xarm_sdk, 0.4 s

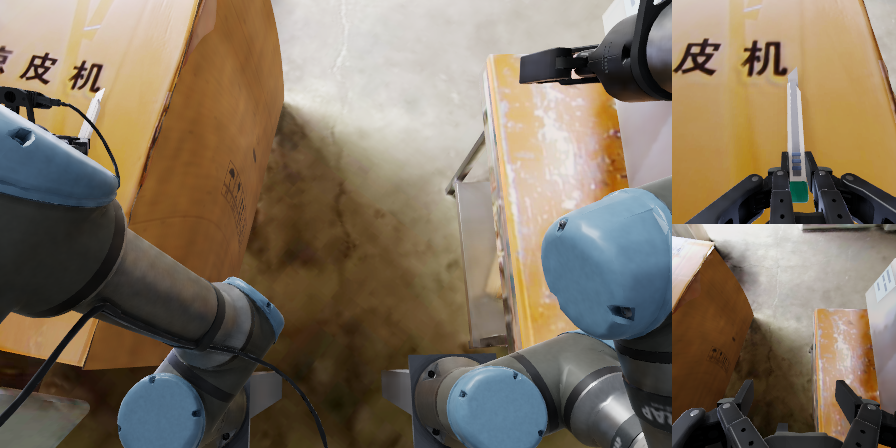R 377 -275 532, 50 3 -87, 3 -100 -2, 87. L 493 489 164, 49 -9 -87, -17 -99 1, 20. Camera 66 -5 970, 30 -1 -95, -2 -100 1
right.set_servo_cartesian([377.2, -274.9, 531.7, -178.7, -29.8, 1.3])
right.set_gripper_position(846)
left.set_servo_cartesian([492.9, 488.6, 163.8, 179.7, -30.1, -9.7])
left.set_gripper_position(194)

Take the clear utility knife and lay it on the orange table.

right.set_servo_cartesian([397.9, -253.0, 511.4, -178.7, -29.9, 11.0])
right.set_gripper_position(801)
left.set_servo_cartesian([493.2, 483.7, 210.2, 179.7, -30.1, -10.5])
left.set_gripper_position(0)
